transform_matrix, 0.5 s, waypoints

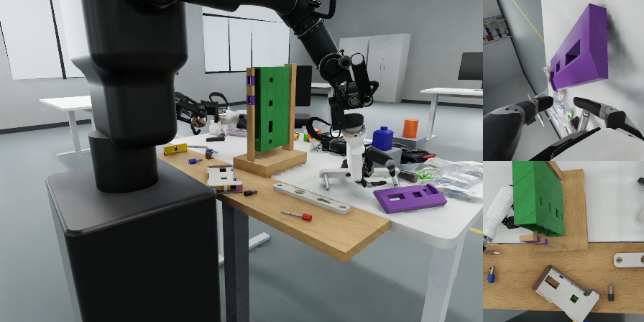R 501 -381 62, 68 -57 -46, -13 52 -84, 23, tips -3 114 203, -4 158 209, -13 120 143, -34 125 145, -52 130 146. L 460 47 122, 22 -87 -44, 94 7 32, 0, tips 11 126 202, 12 147 205, 20 120 144, 41 126 145, 59 131 145. Camera -231 -769 348, 55 78 -30, 81 -58 -1
right matrix: -0.722 -0.128 0.680 0.501 -0.632 0.522 -0.572 -0.381 -0.282 -0.843 -0.458 0.062; gripper: 0.023; thumb: -0.003 0.114 0.203; index: -0.004 0.158 0.209; middle: -0.013 0.120 0.143; ring: -0.034 0.125 0.145; little: -0.052 0.130 0.146
left matrix: 0.250 0.943 0.220 0.460 0.486 0.074 -0.871 0.047 -0.838 0.324 -0.440 0.122; gripper: 0.000; thumb: 0.011 0.126 0.202; index: 0.012 0.147 0.205; middle: 0.020 0.120 0.144; ring: 0.041 0.126 0.145; little: 0.059 0.131 0.145

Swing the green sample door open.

right matrix: -0.721 -0.129 0.680 0.501 -0.632 0.523 -0.571 -0.382 -0.282 -0.842 -0.459 0.062; gripper: 0.026; thumb: -0.003 0.115 0.203; index: -0.004 0.157 0.209
left matrix: 0.252 0.943 0.219 0.458 0.487 0.072 -0.870 0.026 -0.836 0.326 -0.441 0.122; index: 0.012 0.147 0.204
